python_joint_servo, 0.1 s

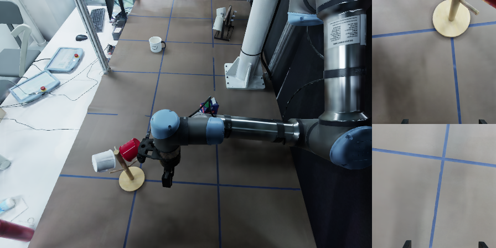R joints 89 -101 102 -87 134 -4, 427 -811 220, 3 -1 -100, 13 -99 1, 87. L joints -93 -81 -101 -84 -133 9, 422 852 253, 0 5 -100, -10 -99 -5, 88. Camera 355 1146 991, 3 -58 -81, -100 -5 0
right.servo_j([1.555, -1.758, 1.786, -1.526, 2.339, -0.078])
right.gripper.move(0.087)
left.servo_j([-1.622, -1.415, -1.771, -1.474, -2.326, 0.165])
left.gripper.move(0.088)

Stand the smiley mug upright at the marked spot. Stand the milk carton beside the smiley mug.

right.servo_j([1.540, -1.753, 1.791, -1.521, 2.338, -0.058])
right.gripper.move(0.048)
left.servo_j([-1.609, -1.409, -1.790, -1.472, -2.327, 0.139])
left.gripper.move(0.049)
